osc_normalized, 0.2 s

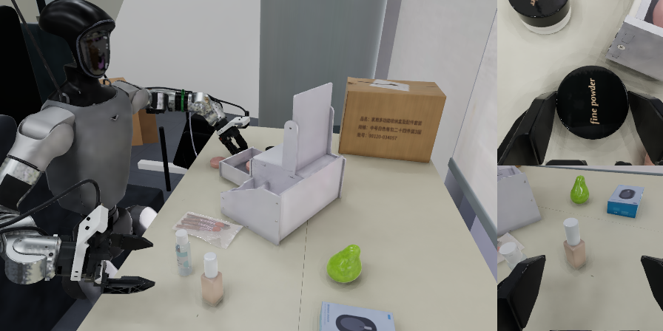R 283 -288 144, 81 50 -31, 50 -86 -7, 80. L 245 375 18, 64 -7 -77, -7 -100 3, 58. Camera 561 -673 566, -24 85 -48, 96 27 0

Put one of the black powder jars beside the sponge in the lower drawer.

[0.000, 0.000, 0.000, 0.000, 0.000, 0.000, -1.00, 0.000, 0.001, 0.004, 0.003, -0.004, 0.003, 0.11]
